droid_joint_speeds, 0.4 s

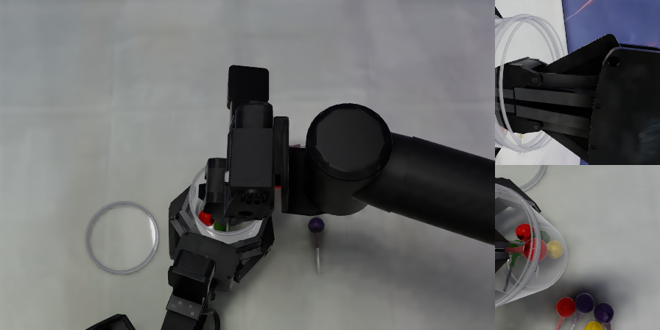R joints -48 -25 77 -95 -142 18 -79, 330 24 77, -7 15 -99, -9 -99 -15, 4. L joints -1 29 -62 -86 18 -22 34, 358 18 51, 91 -37 -18, -37 -93 0, 99. Camera 157 8 862, 29 -1 -96, -5 -100 0

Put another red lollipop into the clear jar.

[-0.11, -0.13, -0.01, -0.29, -0.14, -0.10, -0.03, 0.84, 0.00, 0.00, 0.00, 0.00, 0.00, 0.00, 0.00, 0.25]
